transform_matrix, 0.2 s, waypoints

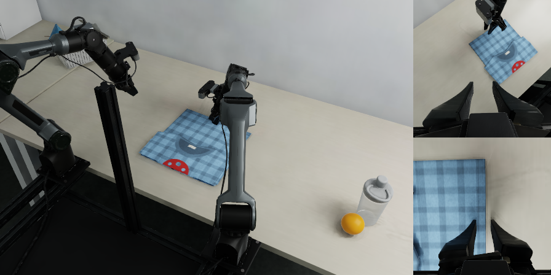R 451 -11 18, 0 29 -96, 100 -4 -1, 30. L 251 194 207, 36 -28 -89, -61 -79 1, 39. Camera -550 -531 955, 64 36 -67, 49 -87 0
right matrix: 0.044 0.999 0.001 0.451 0.956 -0.042 0.290 -0.011 0.290 -0.012 -0.957 0.018; gripper: 0.030
left matrix: 0.706 -0.608 0.363 0.251 -0.538 -0.794 -0.284 0.194 0.461 0.006 -0.888 0.207; gripper: 0.039

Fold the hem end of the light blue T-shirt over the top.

right matrix: 0.045 0.999 -0.003 0.450 0.954 -0.042 0.297 -0.011 0.297 -0.017 -0.955 0.014; gripper: 0.021
left gripper: 0.040
